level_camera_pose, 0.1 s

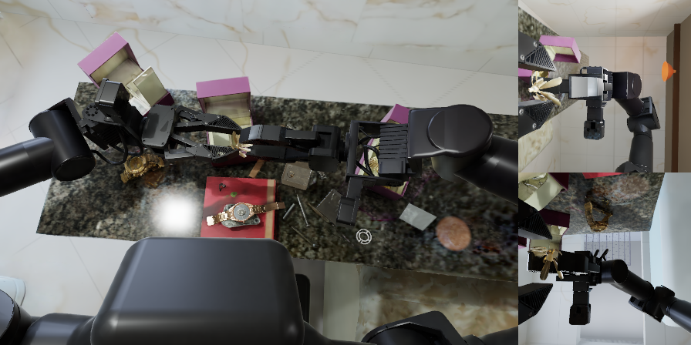R -24 554 225, -97 17 17, -17 -98 3, 53. L -49 558 231, 99 -4 -17, -17 0 -99, 34. Camera 761, -1 96 29, 100 1 0
R494638306403517517483402503053 L488639308599496483483500401034

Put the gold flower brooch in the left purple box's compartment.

R497636306403518517483402503054 L488639308599496483483500401029
